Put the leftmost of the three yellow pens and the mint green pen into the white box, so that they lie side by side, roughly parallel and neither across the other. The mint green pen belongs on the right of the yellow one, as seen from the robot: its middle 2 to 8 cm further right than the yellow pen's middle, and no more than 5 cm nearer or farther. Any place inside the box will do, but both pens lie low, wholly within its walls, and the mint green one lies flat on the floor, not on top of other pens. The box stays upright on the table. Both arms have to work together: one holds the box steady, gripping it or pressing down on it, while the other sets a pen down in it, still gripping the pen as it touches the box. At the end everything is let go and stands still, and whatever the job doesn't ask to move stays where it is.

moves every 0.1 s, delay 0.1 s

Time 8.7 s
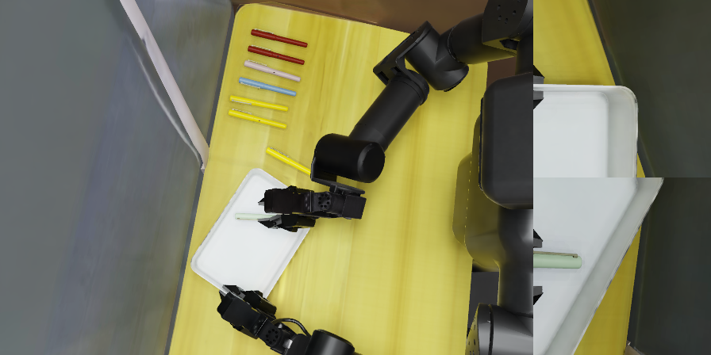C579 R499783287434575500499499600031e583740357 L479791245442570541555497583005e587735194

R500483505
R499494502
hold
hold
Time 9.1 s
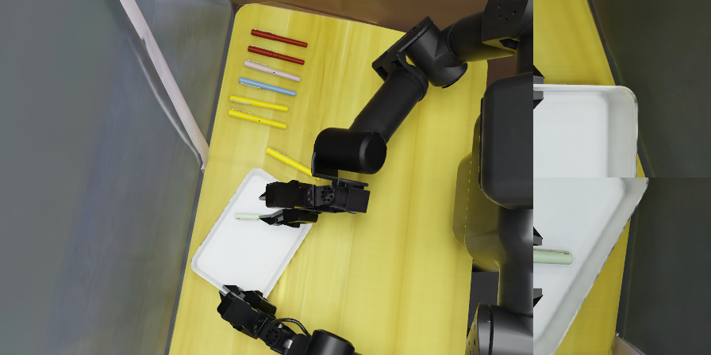C579 R499779289433575499499500600033e585740358 L479791245442570541555497583005e587735194

R503500502499502500500e506502499
R510500506498506501500e520506495
R520502513497512501500e538509489
R530504520496517500500e553510484
R536506530497521499500e562506482
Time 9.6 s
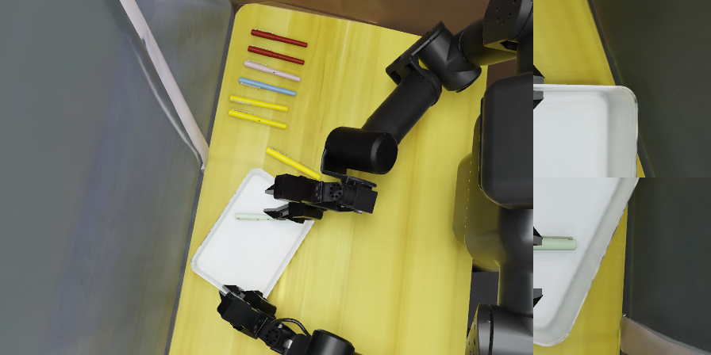C579 R505778294432573508514503599033e596742355 L479791245442570541555497583005e587735194

R541507539499523497500e565501481
R542507542501522497500e560496483
R537505537502518497500e550493486
R526504524501512497500e532494491
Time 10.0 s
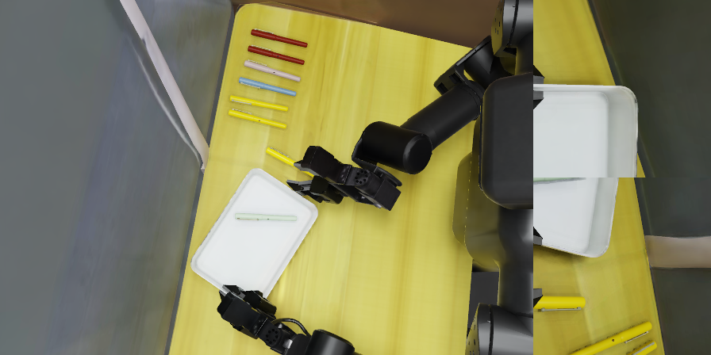C579 R519780311438574528542500591033e616742350 L479791245442570541555497583005e587735194

R512502510500505499500e514497496
R503501503
hold
hold
